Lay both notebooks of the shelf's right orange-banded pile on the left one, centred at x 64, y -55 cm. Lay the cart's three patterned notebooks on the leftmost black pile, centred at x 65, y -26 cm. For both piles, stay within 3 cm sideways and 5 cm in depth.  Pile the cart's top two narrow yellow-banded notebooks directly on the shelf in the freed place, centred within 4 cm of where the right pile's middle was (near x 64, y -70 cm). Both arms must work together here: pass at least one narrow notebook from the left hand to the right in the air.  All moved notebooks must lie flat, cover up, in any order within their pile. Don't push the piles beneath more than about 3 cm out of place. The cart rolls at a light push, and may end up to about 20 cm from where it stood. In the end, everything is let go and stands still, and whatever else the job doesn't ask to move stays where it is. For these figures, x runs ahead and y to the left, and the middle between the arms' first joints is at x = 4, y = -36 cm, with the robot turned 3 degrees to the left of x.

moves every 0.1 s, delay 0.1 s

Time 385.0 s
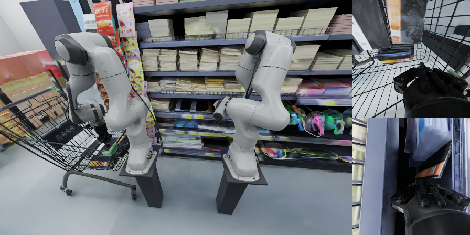C536 R615655503553520583498597477023e612529419 L367676407519592465593472476001e407515402

R511504498501503504492
R512504498501504504492
R513504498501504505490
R513502499502505505500
R513503498502505505493
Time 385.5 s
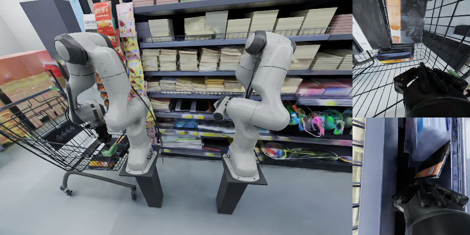C536 R616655503553521582496597477011e613529419 L367676407519592465593472476001e407515402

R514503498502505505500
R514503498501506506493
R514503498501506506500
R514503498497504499493
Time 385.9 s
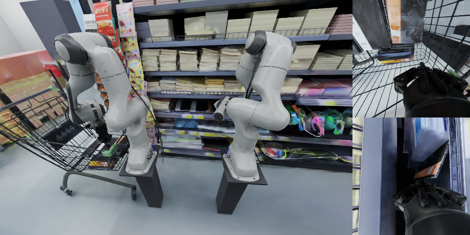C536 R616656502553522582494597478004e613529419 L367676407519592465593472476001e407515402

R513503498492502491500
R513504499488500484500
R512504499486499481500
R512504499485499479500
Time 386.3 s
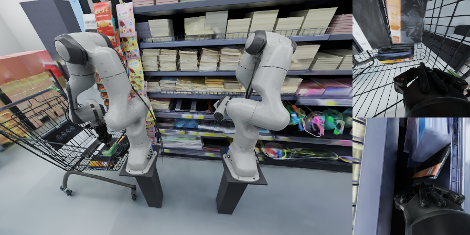C536 R616656502553523582506595470000e612528419 L367676407519592465593472476001e407515402

R512503499485499479500e504502501
R513503499485499479500e506503501
R513504499485499479500
R512504499485500480500
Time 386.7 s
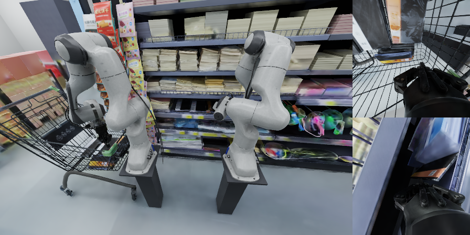C536 R616656502553523582529586458000e611528419 L367676407519592465593472476001e407515402

R512505498485500481500
R512505498486500481500e508504502
R513505498486500481500e508504501
R513505498486500481500
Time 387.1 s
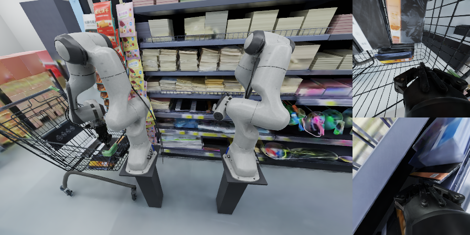C536 R616656502553523581547572449000e611528419 L367676407519592465593472476001e407515402

R513505497486500482500
R513505498490501487500
R512505498493503493500e509504501
R512505498496504497500e509504501
